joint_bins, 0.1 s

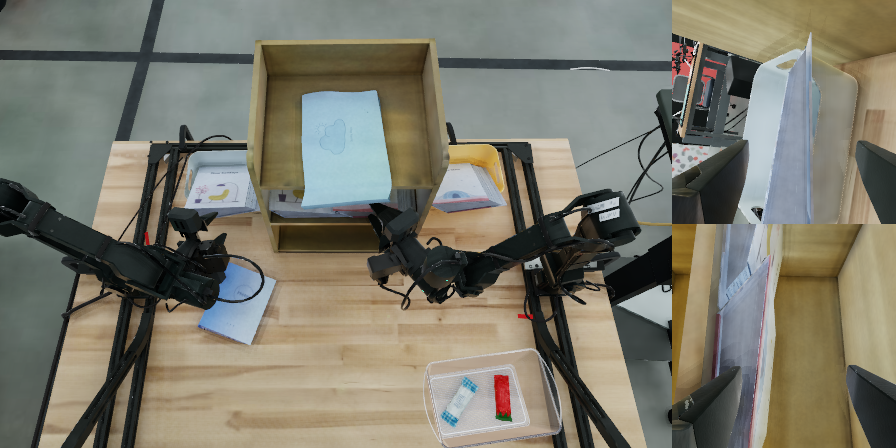R joints 9 99 40 59 63 -91, 89 -61 215, 80 60 0, 0 1 100, 55. L joints -18 61 22 -38 -66 -6, 101 273 128, 84 -39 -39, -48 -17 -86, 55. Camera -304 10 1029, 41 1 -91, 0 -100 -1

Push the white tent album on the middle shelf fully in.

132 130 129 131 132 126 175 128 128 128 128 128 128 175
